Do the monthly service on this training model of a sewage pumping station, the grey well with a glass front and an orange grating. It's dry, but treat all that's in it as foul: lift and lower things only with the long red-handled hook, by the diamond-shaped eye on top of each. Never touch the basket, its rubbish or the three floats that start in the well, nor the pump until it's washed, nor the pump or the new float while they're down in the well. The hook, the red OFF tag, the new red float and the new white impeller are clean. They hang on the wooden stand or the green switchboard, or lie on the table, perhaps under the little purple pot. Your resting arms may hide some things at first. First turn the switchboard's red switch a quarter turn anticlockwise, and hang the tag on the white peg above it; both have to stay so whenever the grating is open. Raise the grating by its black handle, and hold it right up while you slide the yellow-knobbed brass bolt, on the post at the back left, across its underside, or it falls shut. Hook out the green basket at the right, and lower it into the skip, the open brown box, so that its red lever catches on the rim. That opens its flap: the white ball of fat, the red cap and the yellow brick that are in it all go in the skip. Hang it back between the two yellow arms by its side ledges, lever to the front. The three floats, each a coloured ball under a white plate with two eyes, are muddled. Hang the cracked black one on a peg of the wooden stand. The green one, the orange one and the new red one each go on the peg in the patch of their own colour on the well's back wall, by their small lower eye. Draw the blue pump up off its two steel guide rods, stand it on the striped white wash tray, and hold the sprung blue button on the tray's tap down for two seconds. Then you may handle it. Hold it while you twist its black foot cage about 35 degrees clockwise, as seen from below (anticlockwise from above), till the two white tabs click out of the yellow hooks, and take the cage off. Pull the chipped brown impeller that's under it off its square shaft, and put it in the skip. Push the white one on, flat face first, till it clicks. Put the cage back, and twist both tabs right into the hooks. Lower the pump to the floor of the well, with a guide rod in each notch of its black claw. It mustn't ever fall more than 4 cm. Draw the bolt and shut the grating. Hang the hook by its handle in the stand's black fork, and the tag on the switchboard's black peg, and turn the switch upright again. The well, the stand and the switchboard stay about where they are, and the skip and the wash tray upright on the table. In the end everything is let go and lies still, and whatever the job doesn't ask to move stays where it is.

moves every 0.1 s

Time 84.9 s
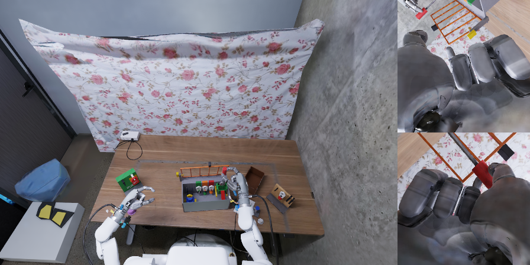C549 R530746394429533563434502425019e576769251 L433754365597525507488519597039e421772247

R499511499e505497496
R499511499
R499508499
R499505499
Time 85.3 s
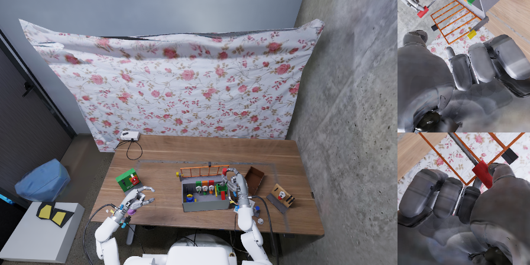C549 R530748395429533563434502425019e577768250 L433754365597525507488519597039e421772247

R498503499
R498503499
R499502499
hold
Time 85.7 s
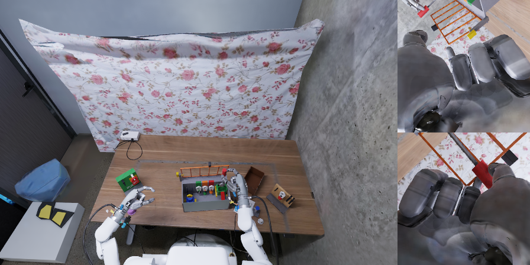C549 R530749394429533562435502424019e577768250 L433754365597525507488519597039e421772247

hold
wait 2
R500510500
R500521501
R500530501
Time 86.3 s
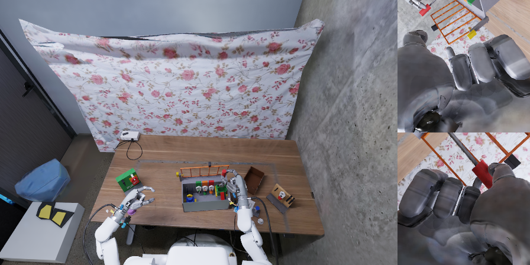C549 R530753395429532562435502424019e577768248 L433754365597525507488519597039e421772247

R500528501500500500490
R500518501
R500515501
R500513501
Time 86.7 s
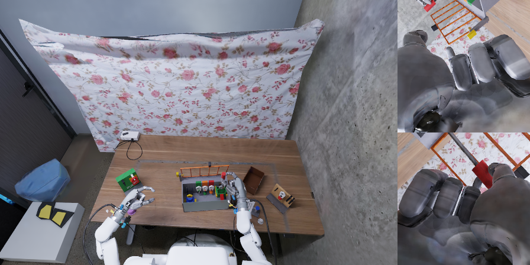C549 R530760395429532562435502424019e577768247 L433754365597525507488519597039e421772247

R500511501
R500510501
R500508501
R500508501
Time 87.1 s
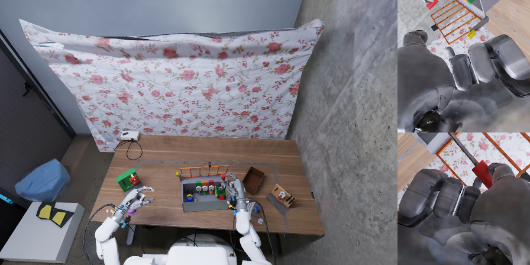C549 R530764395429532562435502424019e577768247 L433754365597525507488519597039e421772247

R500505501
R500505501
R500507501
R500509501
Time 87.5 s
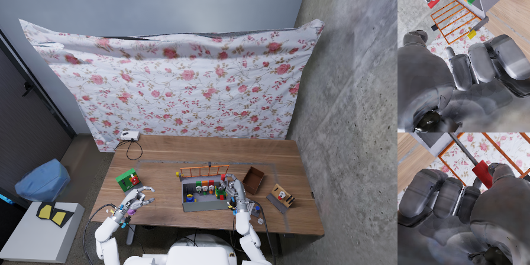C549 R529766395429532562435502424019e577768247 L433754365597525507488519597039e421772247

R500506501
R500503501
hold
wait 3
R501500494
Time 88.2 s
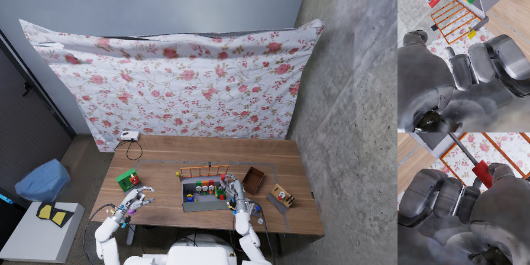C549 R529767395429532562435502424019e576768247 L433754365597525507488519597039e421772247

R501501487
R500502480
R499503478
R486502485
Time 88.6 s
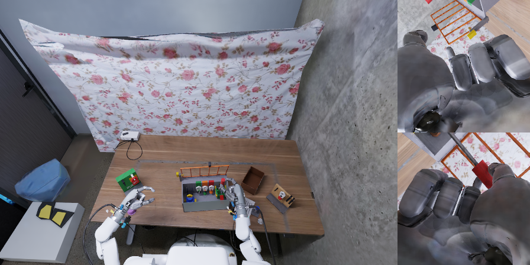C549 R528767389429532563434502425019e576766242 L433754365597525507488519597039e421772247

R473502493
R463501498
R461500500
R461500500
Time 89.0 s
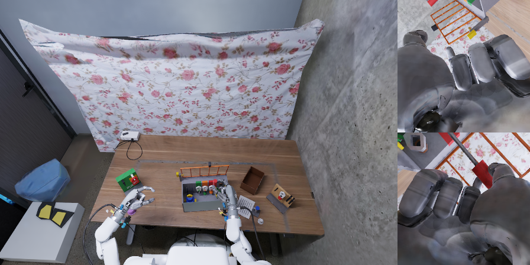C549 R516768389429533563434503425019e571768244 L433754365597525507488519597039e421772247

R461501500
R464501500
R469500500
R475500500
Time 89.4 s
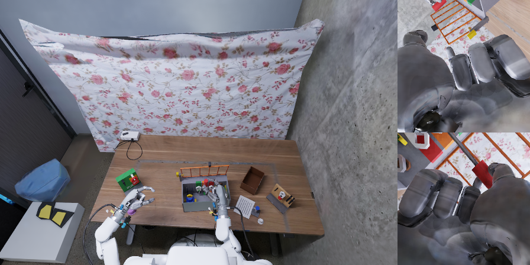C549 R504768389429532563435502424019e566772248 L433754365597525507488519597039e421772247

R485500500
R488501500
R490501501
R488501500
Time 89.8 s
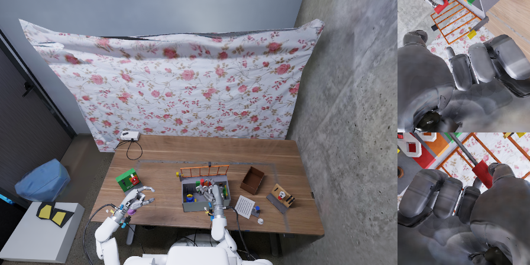C549 R499768389429532562435502424019e563773249 L433754365597525507488519597039e421772247

R490500500
R491500500
R492500500
R492501500
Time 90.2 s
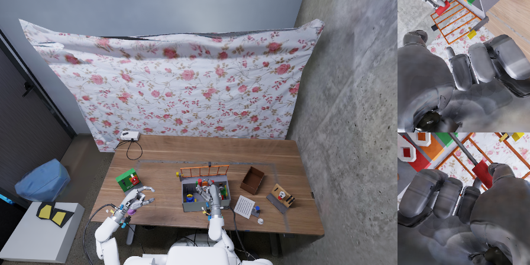C549 R495768390429532562435502424019e561773251 L433754365597525507488519597039e421772247

R493501500
R496501501
hold
hold
